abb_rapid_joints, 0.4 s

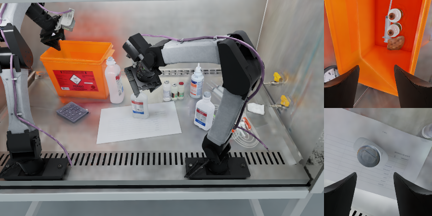R joints 52 83 65 -35 17 18, 250 -53 157, 58 27 -77, 47 -88 4, 58. L joints 5 122 141 -91 26 101, 457 302 263, 32 -42 -85, -92 9 -39, 55. Camera -472 -128 681, 76 0 -64, 0 -100 -1
T_ROB_R: MoveAbsJ [52.1,83.1,64.6,-34.7,17.2,17.5], vmax, fine, tool0;
T_ROB_R: g_MoveTo 57.7;
T_ROB_L: MoveAbsJ [4.6,122.1,141.4,-90.6,26.2,100.5], vmax, fine, tool0;
T_ROB_L: g_MoveTo 54.6;

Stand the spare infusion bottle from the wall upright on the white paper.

T_ROB_R: MoveAbsJ [55.8,76.4,76.4,-49.9,19.6,21.5], vmax, fine, tool0;
T_ROB_R: g_MoveTo 58.0;
T_ROB_L: g_MoveTo 54.9;
